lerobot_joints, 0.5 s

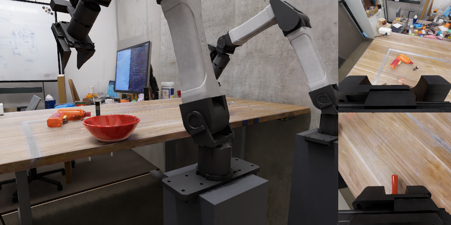R joints 7 116 92 -43 -21 -39, 440 -159 64, 32 40 -86, 78 -63 -1, 14. L joints 15 106 101 -35 0 0, 484 376 211, 74 19 -65, 26 -97 0, 45. Camera -309 571 202, 80 -57 -18, -58 -82 0
{"right_j1.pos": 7.2, "right_j2.pos": 116.2, "right_j3.pos": 91.7, "right_j4.pos": -42.5, "right_j5.pos": -21.2, "right_j6.pos": -39.2, "right_grip.pos": 18, "left_j1.pos": 14.6, "left_j2.pos": 106.2, "left_j3.pos": 101.2, "left_j4.pos": -35.4, "left_j5.pos": -0.1, "left_j6.pos": -0.2, "left_grip.pos": 61}

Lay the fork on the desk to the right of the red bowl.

{"right_j1.pos": 18.1, "right_j2.pos": 113.4, "right_j3.pos": 88.8, "right_j4.pos": -37.7, "right_j5.pos": -16.3, "right_j6.pos": -27.8, "right_grip.pos": 0, "left_j1.pos": 14.6, "left_j2.pos": 106.2, "left_j3.pos": 101.2, "left_j4.pos": -35.4, "left_j5.pos": -0.1, "left_j6.pos": -0.2, "left_grip.pos": 63}
